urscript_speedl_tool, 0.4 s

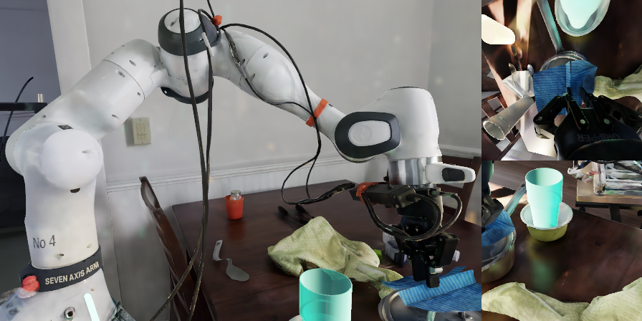R 324 332 497, 4 97 -24, -17 25 95, 29. Camera 475, -1 20 98, 100 4 0

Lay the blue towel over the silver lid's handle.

speedl(in_tool([-0.002, 0.045, -0.036, 0.00, 0.00, 0.00]), a=5)
rq_move(255)
